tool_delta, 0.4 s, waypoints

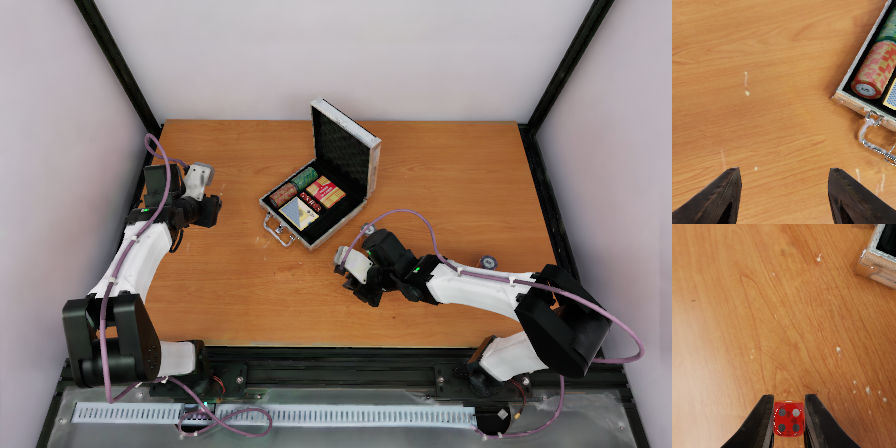R 24 884 383, -59 76 25, 35 -4 94, 14. L -302 799 546, 15 72 68, 97 2 -23, 46. Camera 952, -1 85 52, 100 1 0

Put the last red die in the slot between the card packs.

R585638562461492514486 L500500500500500500501
